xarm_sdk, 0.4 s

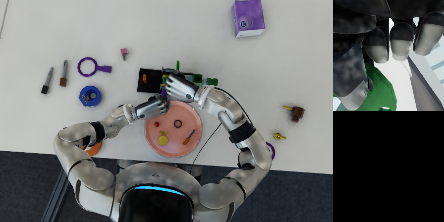R 329 -15 130, 72 11 -69, 6 -99 -9, 9, tips -8 -87 121, -11 -109 121, -1 -82 78, 13 -84 73, 29 -88 66. L 280 23 32, 59 -37 -72, -5 -90 43, 14, tips 22 78 130, 19 104 130, 20 80 83, 32 82 74, 44 86 63. Camera 132 -11 899, 12 2 -99, 13 -99 0
right.set_servo_cartesian([328.8, -15.1, 130.4, -172.2, -46.0, -2.1])
right.set_gripper_position(87)
right.move_thumb(-8.5, -87.2, 120.6)
right.move_index(-11.2, -108.5, 121.1)
right.move_middle(-1.3, -82.3, 77.8)
right.move_ring(13.1, -84.4, 73.5)
right.move_little(28.5, -88.4, 66.3)
left.set_servo_cartesian([280.3, 22.7, 31.5, 148.9, -33.3, 15.4])
left.set_gripper_position(141)
left.move_thumb(22.1, 77.9, 130.3)
left.move_index(19.3, 104.5, 129.8)
left.move_middle(19.5, 80.1, 82.5)
left.move_ring(32.1, 82.4, 74.2)
left.move_little(44.3, 85.8, 63.2)

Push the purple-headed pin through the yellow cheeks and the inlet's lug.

right.set_servo_cartesian([328.8, -14.6, 130.5, -172.2, -46.0, -1.9])
right.set_gripper_position(0)
right.move_thumb(-8.7, -86.6, 120.9)
right.move_index(-11.1, -107.6, 120.7)
right.move_ring(13.1, -84.4, 73.4)
left.set_servo_cartesian([286.8, 23.2, 32.6, 149.0, -33.3, 15.8])
left.set_gripper_position(0)
left.move_thumb(22.1, 77.8, 130.4)
left.move_index(19.4, 104.0, 129.6)
